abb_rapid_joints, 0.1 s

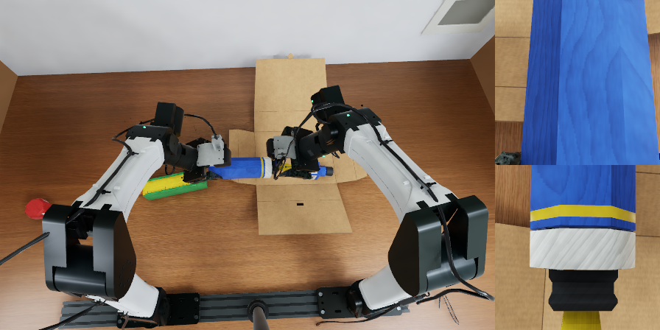R joints 12 102 77 -52 -35 -77, 342 -74 135, 5 60 -80, 100 3 9, 79. L joints -9 104 73 -49 37 79, 339 93 103, 3 -62 -79, -100 0 -4, 53. Camera 68 20 797, 37 -1 -93, -4 -100 -1
T_ROB_R: MoveAbsJ [12.0,102.5,77.0,-52.0,-35.1,-77.4], vmax, fine, tool0;
T_ROB_R: g_MoveTo 79.2;
T_ROB_L: MoveAbsJ [-9.1,104.0,72.5,-49.2,37.2,79.0], vmax, fine, tool0;
T_ROB_L: g_MoveTo 52.9;

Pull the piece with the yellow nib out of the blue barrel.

T_ROB_R: MoveAbsJ [14.0,104.1,72.6,-47.4,-34.4,-74.3], vmax, fine, tool0;
T_ROB_R: g_MoveTo 79.7;
T_ROB_L: MoveAbsJ [-9.1,104.0,72.7,-49.4,37.3,79.1], vmax, fine, tool0;
T_ROB_L: g_MoveTo 12.6;
